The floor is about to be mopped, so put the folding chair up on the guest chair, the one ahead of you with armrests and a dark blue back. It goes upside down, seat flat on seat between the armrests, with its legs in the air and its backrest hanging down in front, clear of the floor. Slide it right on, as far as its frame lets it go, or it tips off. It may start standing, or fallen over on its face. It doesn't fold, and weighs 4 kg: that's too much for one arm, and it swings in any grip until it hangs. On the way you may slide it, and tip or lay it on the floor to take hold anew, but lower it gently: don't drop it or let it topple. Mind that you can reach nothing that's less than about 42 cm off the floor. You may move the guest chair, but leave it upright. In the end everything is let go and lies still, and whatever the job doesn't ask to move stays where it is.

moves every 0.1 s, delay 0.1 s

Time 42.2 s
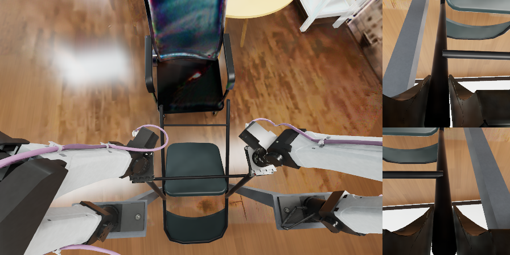C573 R562648255504600491600497508023 L462654250500600492600501509023

R486457508503499507490 L520461512503500487490
R486457509503499508490 L520461513503500487490
R486459509503499508490 L520462513504500487490
R486460509503499508490 L520462514504500487490
R486467509503499508490 L520470514504500487490
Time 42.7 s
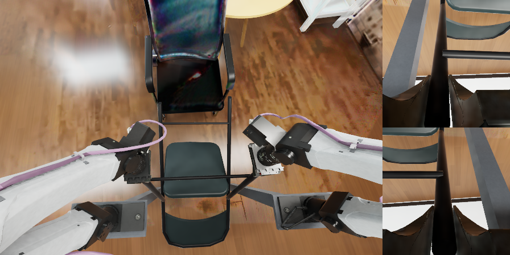C573 R561638255504599491600497508023 L462644250500600492600501509023

R487474509503499508490 L521477514504500487490
R487479508503499508490 L521482514504500487490
R487479508503499508490 L521482514504500487490
R487479508503499508490 L521482514504500487490
R487479508503499508490 L521482514504500487490
R488482507504499507490 L521484513503500487490
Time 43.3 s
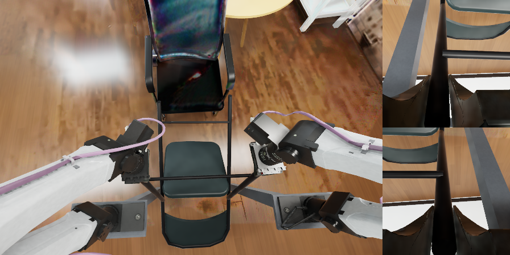C573 R561635256504600491600497508023 L461641250500600493600500509023

R489487507503499507490 L521488511503500488490
R489490506502499506490 L521490508502499488490
R489491505501499506490 L520492505501499489490
R489493503500499506490 L520493503499499489490
R489495501500500506490 L519494501498499489490
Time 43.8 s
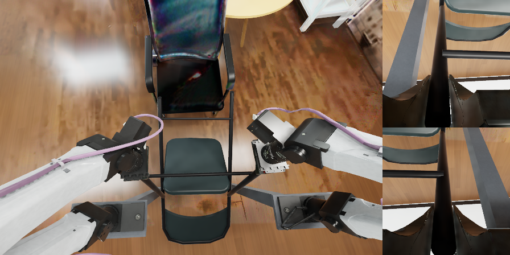C573 R561633257503600494600497508023 L462639253502600497600499509023

R489496500499500506490 L518495499498499490490
R489497499499500505490 L518496498498499490490
R489497499499500505490 L518496498497499490490
R489497499499500505490 L517496497497499490490
R490497499499500505490 L516496497497499490490
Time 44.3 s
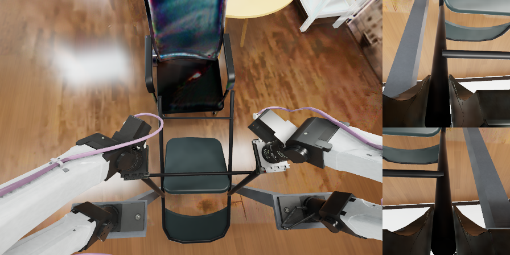C573 R561633257503600494600498509023 L462639253502600496600499509023

R491497499499501504490 L516496498498499491490
R491497499499501504490 L516496498498499491490
R491498499499501504490 L516497498498499491490
R491498500499501504490 L516497499498499491490
R491498500499501504490 L516497499498499491490
R491498500499501504490 L516497499498499491490
R491498500499501504490 L516497499498499491490
R491498500499501504490 L516497499498499491490
R491498500499501504490 L516497499498499491490
R491498500499501504490 L516497499498499491490
R491488500499501503490 L514487499498499492490
R492479500499501503490 L513477499498499492490
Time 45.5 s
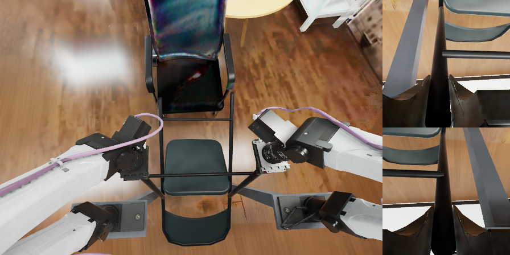C573 R561632257503600494600498509023 L462638253502600496600498509023

R491471502500501503490 L512469501499499492490
R492469502 L511467501500499493490
R493468503501501502490 L510467501499500493490
R494468503501502501490 L509465503500500494490
R495467505 L507465504500500495490
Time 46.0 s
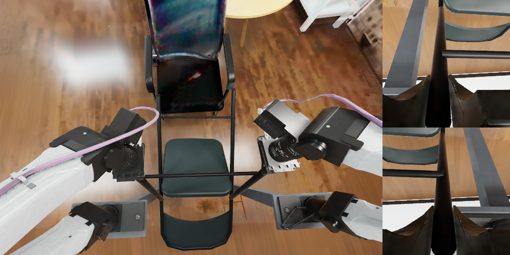C573 R561619257503600493599498510023 L461625253502600495600498509023

R497467506501502500490 L506464505500500495490
R498469511502501499490 L504466510499500496490
R500471516 L503467514499500497490
R501474524502501498490 L503470521500500497490
R501476529502501497490 L503473527
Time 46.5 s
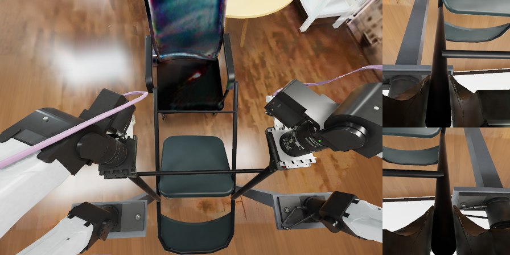C573 R560604261501600494599499510023 L460610256503600496600498509023

R500483536501501497490 L502482532
R501491540501501496490 L502488535
R502497543501501495490 L501494536498501499490
R502500543501501495490 L501496537
R502501543501501495490 L501497536
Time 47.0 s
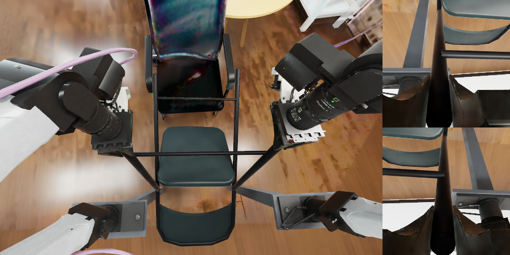C573 R559597275501600496600500510023 L460603272503600498599497510023

R503502542501501495490 L501499537
R504503542501501495490 L501500536498501499490
R505503541501501495490 L501501534
R505504540501501495490 L501501533
R505503540500501494490 L500501534498500499490
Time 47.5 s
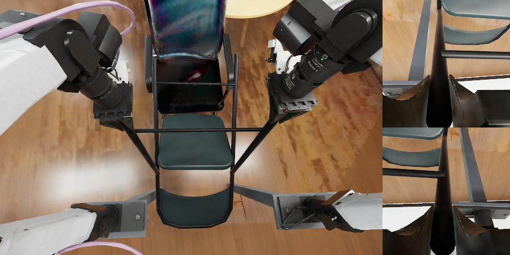C573 R558596292500600497600500510023 L459602289503600500600497509023

R505503539501501494490 L500501533
R506504539501501494490 L500501532
R507504536501501494490 L500500530
R507504535501501494490 L500500529
R508505533502501494490 L500501527499500500490
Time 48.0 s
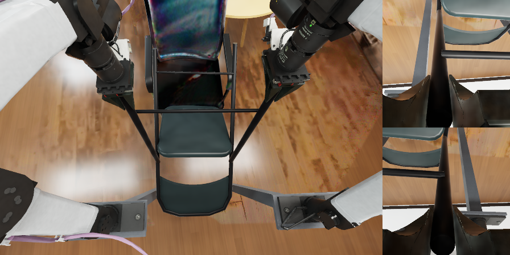C573 R557595308500600497600500510023 L458602304504600499599496510023

R508506531502501494490 L501503525
R508511531502502494490 L500508525
R508516532501502494490 L500512526
R509518522502502493490 L500515516500500500490
R509519510503502493490 L501516504
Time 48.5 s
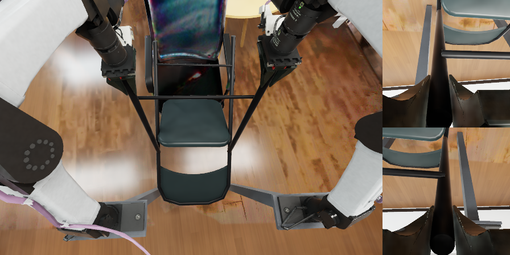C573 R557599320500600499599501510023 L457606316504600500599496510023

R510515498503502493490 L502512492501500500490
R512515489502502492490 L502512483500500501490
R513510483502502492490 L503510477500500500490
R514500479504502492490 L505503474
R515493477506502492490 L505497473503500500490
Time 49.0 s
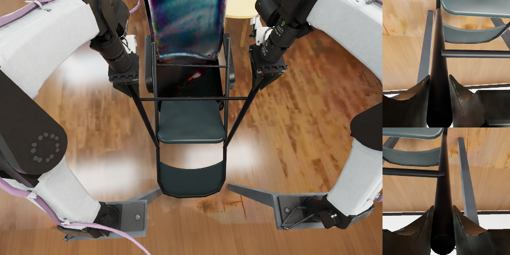C573 R556611321499600499599501510023 L457616316503600501599497510023

R515490478508502492490 L505493473505500500490
R515494482509502492490 L504495476506499501490
R516499484509503492490 L502498479507499502490
R516505487509503491490 L501502481507499503490
R516508488509503490490 L500505482507499504490
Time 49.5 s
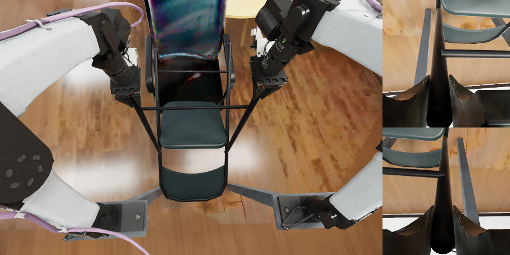C573 R557612314499600503599500512023 L458619309504600504599496510023

R517512490510504490490 L498509484508499504490
R518516491510504489490 L497513485508499505490
R520520493511505488490 L496516486509499506490
R522524495511505487490 L495519487509498507490
R523527495511506487490 L494521488509498507490
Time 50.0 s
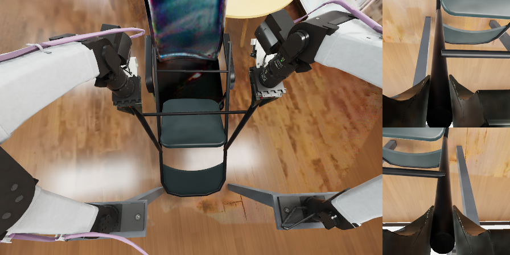C573 R557617310499599511599500512023 L457624305503599513599495511023

R523528495511506487490 L494523487509498507490
R523530495512506488490 L494524487509498507490
R522530494512507488490 L494524486508498507490
R522530495512507488490 L494524487508498507490
R522531497512507488490 L494525488508497507490
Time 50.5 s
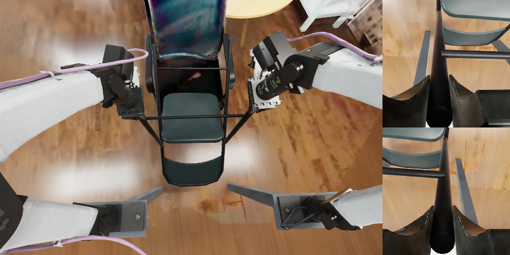C573 R557626308498598522599499512023 L458632304503597524599495511023

R521531500512507488490 L494526491508497507490
R522532503512507488490 L494527493509497507490
R521533505512508489490 L494528496509497507490
R521533506512508489490 L494529496508497507490
R522534507511508489490 L495530497506497507490
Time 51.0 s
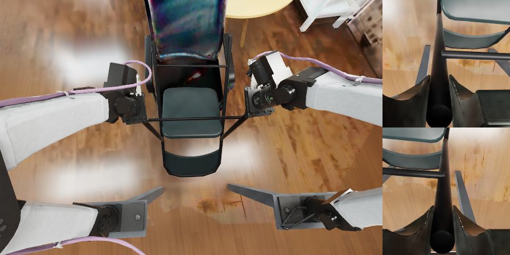C573 R557634308497595532599499512023 L457639305501593536599494512023

R522537507511508489490 L496534496505498506490
R522539509510508488490 L496538497504498506490
R522543509509508488490 L496541497504498506490
R522545509508508489490 L496542497503498506490
R522546509507508489490 L495543495503498506490
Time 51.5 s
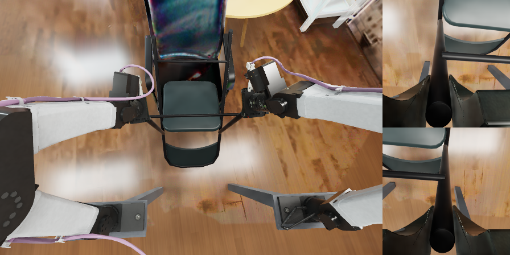C573 R556641314497590544599497512023 L457648311499588547599494513023

R522546509507508490490 L495542495502498505490
R522545509507508490490 L495541495502498505490
R522544509506508490490 L495540496501498505490
R522542510506509491490 L495538497501498505490
R522534515504509491490 L495529503500499505490
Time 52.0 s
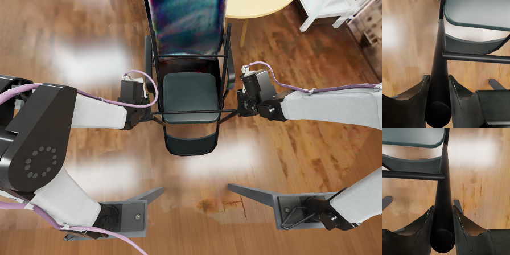C573 R556652321498586551599496511023 L457658317498584554599494513023

R521525521503508491490 L494520511499499504490
R519516527504508491490 L493511518500498504490
R518512531505507492490 L493508522501498504490
R519513529504507492490 L493508520501498504490
R519513528504508492490 L493509518501497504490
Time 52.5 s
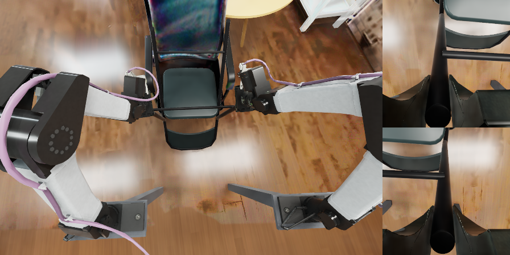C573 R556654328498586550599496511023 L456660324498586551599494513023

R517517519503507492490 L494512511501498504490
R516520512503507492490 L495516505501499503490
R515525503501506493490 L496521498499499503490
R515528500500506493490 L498524493498500502490
R514530497499505494490 L499526490497500502490
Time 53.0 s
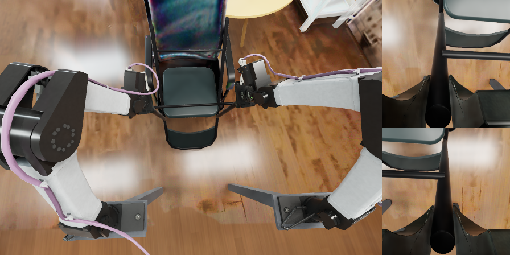C573 R556653330498587549599496512023 L457660326499587550599494512023

R513530496499505494490 L498526490497500502490
R512532494498505494490 L499528488496500502490
R511533492497504495490 L499530486495501501490
R511534490496504495490 L500531484494501501490
R510536488495503495490 L501533482493501501490
R509537486494503495490 L501535480493501501490
R509537486495503495490 L501535480493501501490
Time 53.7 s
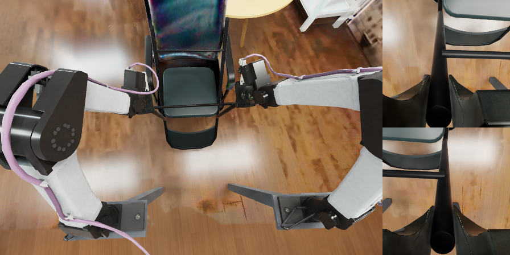C573 R556654330497588548599497512023 L457660325500587549599494511023

R509537487495503495490 L501534480493501501490
R509537487495503495490 L501534480493501501490
R509537487496503495490 L501534480494501501490
R509537487496503495490 L501534480494500501490
R509537487496503495490 L501534480494500501490
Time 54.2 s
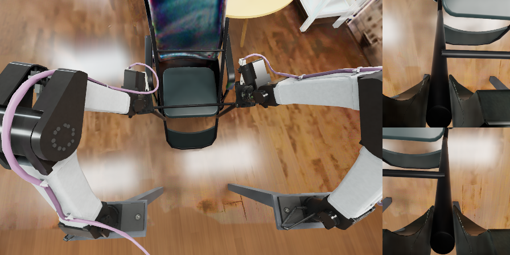C573 R556654330498588547599497512023 L457660325500587549599494511023

R509537487496503495490 L501534480494500501490
R509537487496503495490 L501534480494500501490
R509537487496503495490 L501534480494500501490
R509537487496503495490 L501534480494500501490
R509537487496503495490 L501534480494500501490
R509537487496503495490 L501534480494500501490
R509537487496503495490 L501534480494500501490
R509537487496503495490 L501534480494500501490
R500500500500500500490 L500500500500500500490
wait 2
R501504499 L501503499
R501504499 L501503499
R501504498 L500504498
R501504498 L500504498
R501504498 L500504498
R501504498 L500504497
R501504498 L500504497
R501508496 L500508496
R501512495 L500512494
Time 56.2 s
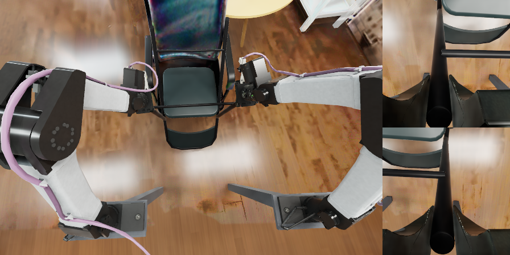C573 R556653330497588547599497512023 L457660326501588548599493511023

R502514494500501499514 L500514493500499501514
R501516493 L500516492
R501515493499501499516 L500515493499499501515
R512521481493502495500 L491525474491498506500
R524523482492505491500 L479532465487496510500
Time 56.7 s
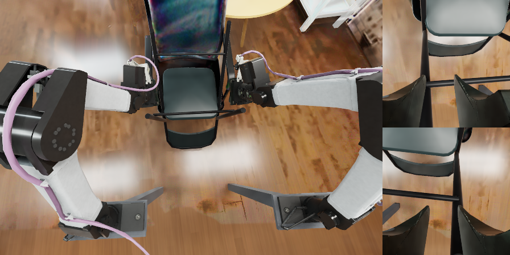C573 R549652333487584553598505517039 L464655333512581558598482505039

R528523483493506490500 L475533465488495512500
R529523484493507490500 L474533465488494512500
R530523484493507489500 L473533465487494513500
R528522484493506490514 L474532465488494513513
R523520487495505491514 L476528472490495512513
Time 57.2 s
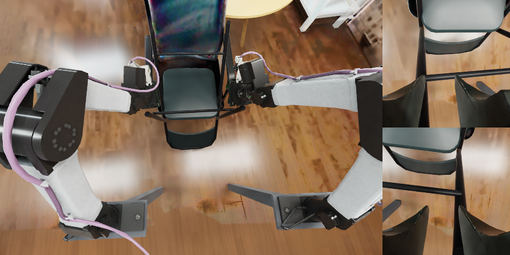C573 R550652332489586551599503517045 L463658329511583554598483506044

R519518489496504493508 L479521482493495510508
R515515492496504495500 L484514489496497508500
R510512494497502496500 L489506496499498506500
R505506497 L493502499500499504500
R501495495500500500509 L496494497500499502509
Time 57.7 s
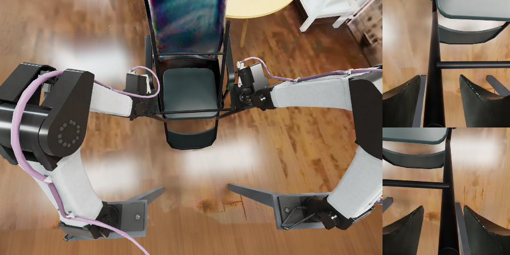C573 R555657329497588548599497512052 L458663325502587550599492510051

R500487492500500500509 L498488493500500501509
R499473487501500501506 L499475486500500500505
R496456488503499502500 L501458487503500499500
R493440490506499504500 L503442492507500498500
R491435489507499504500 L504436493508500497500
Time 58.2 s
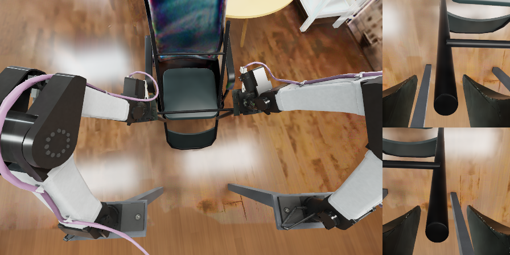C573 R559651321500590543599495511061 L456657315500589545599495511060

R491440485506499504500 L505441489507500498500
R491445484505499503500 L506447487506500498500
R492462491505499503500 L506463494505500497500
R491476498505499503500 L505477501505499497500
R493487500503499503500 L505487503503499497500
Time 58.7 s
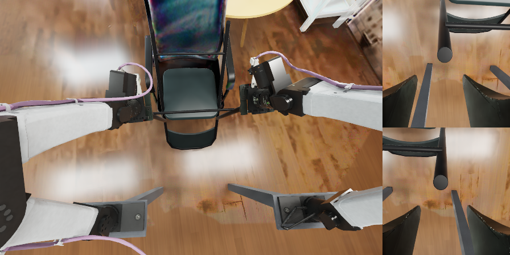C573 R559635316499589546599496511061 L456642310500588548599495510060

R493489500502498502500 L504490502503499497500
R492488501503498502500 L505489503503499497500
R492488501503498502500 L505489504503499497500
R493488502503498502500 L505489505503499497500
R495491502502499502500 L504492503502500498500
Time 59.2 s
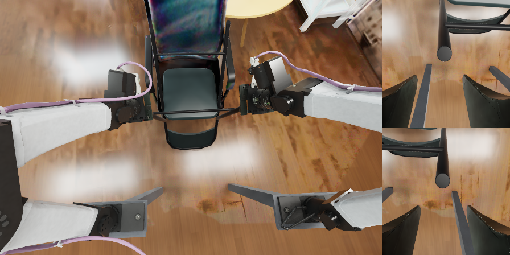C573 R558634315498588547599496512061 L456640310500587549599494511060

R497496501 L504496502
R498499501 L503498501
R498499501 L502499501
L502499501
R498499501 L501499502
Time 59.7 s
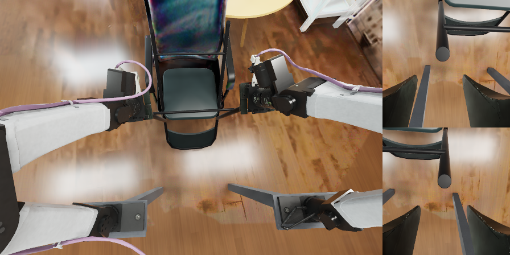C573 R557633315497588547599497512061 L457640310501587549599493511060

R498499501 L501499502
R498499501 L500499502
R499499501 L500499502
L500499502
R499499501 L500499502
R499499501 L500499502
R499499501 L500499502
R499499501 L500499502
R500499501 L500499502
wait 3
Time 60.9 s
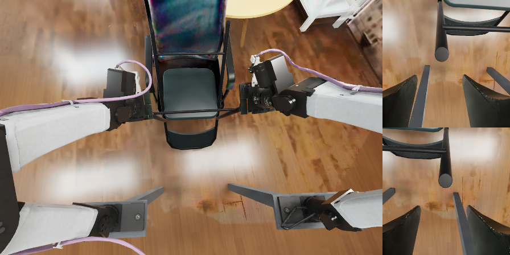C573 R557633315497588547599497512061 L457639311501587549599493511060

hold
hold
hold
hold
hold
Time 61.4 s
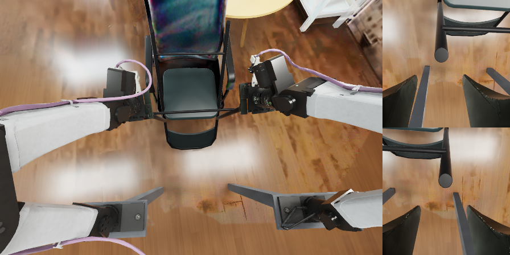C573 R557633315497588547599497512061 L457639311501587549599493511060

done
